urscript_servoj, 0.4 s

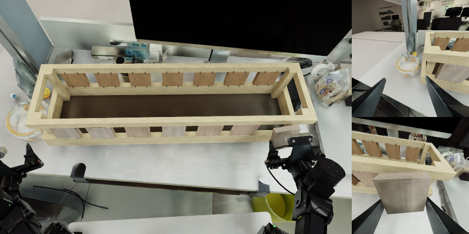R joints -27 44 29 -11 -27 -21, 292 -363 176, 90 6 -42, 12 -99 11, 77. L joints 54 36 18 3 34 8, 238 461 186, 92 31 -25, 32 -95 -1, 86. Camera 0 -2 892, 46 -2 -89, 1 -100 3
servoj([-0.4707, 0.7755, 0.5004, -0.1931, -0.4748, -0.3656]) # right
rq_move(28) # right
servoj([0.9413, 0.6332, 0.3079, 0.0565, 0.5948, 0.1390]) # left
rq_move(1) # left

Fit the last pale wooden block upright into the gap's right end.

servoj([-0.4683, 0.8312, 0.2790, 0.2581, -0.4603, -0.2021]) # right
rq_move(150) # right
rq_move(0) # left
